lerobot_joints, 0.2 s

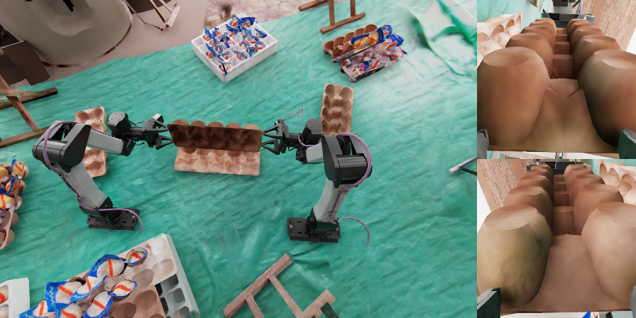R joints 7 114 39 67 -84 94, 319 -193 145, -1 100 -1, -20 -1 -98, 70. L joints -7 115 39 66 83 -94, 324 195 135, 1 -100 -2, 24 -2 97, 70. Camera -67 -127 888, 37 4 -93, 6 -100 -2
{"right_j1.pos": 6.7, "right_j2.pos": 114.4, "right_j3.pos": 39.2, "right_j4.pos": 67.3, "right_j5.pos": -83.7, "right_j6.pos": 93.8, "right_grip.pos": 78, "left_j1.pos": -6.6, "left_j2.pos": 115.1, "left_j3.pos": 39.3, "left_j4.pos": 65.9, "left_j5.pos": 82.6, "left_j6.pos": -94.0, "left_grip.pos": 78}

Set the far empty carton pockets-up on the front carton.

{"right_j1.pos": 10.3, "right_j2.pos": 105.0, "right_j3.pos": 37.1, "right_j4.pos": 48.4, "right_j5.pos": -73.7, "right_j6.pos": 103.4, "right_grip.pos": 78, "left_j1.pos": -10.6, "left_j2.pos": 105.0, "left_j3.pos": 37.1, "left_j4.pos": 48.6, "left_j5.pos": 73.1, "left_j6.pos": -104.2, "left_grip.pos": 78}
